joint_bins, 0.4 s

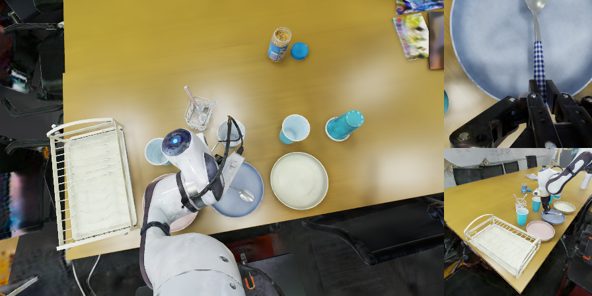R joints -10 19 5 -125 -18 134 -40, 507 -80 74, -19 -19 -96, -74 68 1, 14. Camera 433 -97 864, 22 -3 -98, -22 -98 -2

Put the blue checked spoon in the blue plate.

128 132 128 128 127 131 129 1
